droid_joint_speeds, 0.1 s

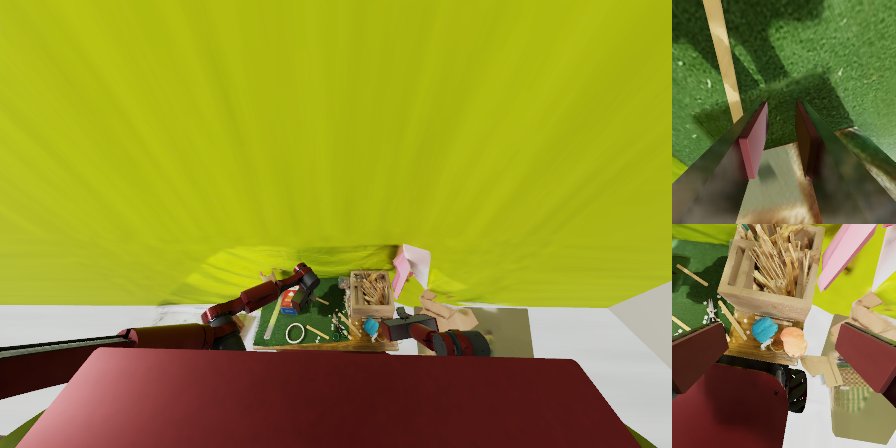R joints 86 -94 -95 -113 -1 78 -7, 369 -228 214, 52 9 -85, 18 -98 0, 92. L joints -113 -105 138 -43 -8 70 66, 515 145 26, 0 0 -100, -92 39 0, 22. Torso joints 348. Base. Camera 91 -1 965, 73 1 -68, 2 -100 1

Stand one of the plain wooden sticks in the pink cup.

[0.00, 0.00, 0.00, 0.00, 0.00, 0.00, 0.00, 0.00, 0.00, 0.00, 0.00, 0.00, 0.00, 0.00, 0.00, 0.76, 0.000, 0.000, -0.037, 0.00]
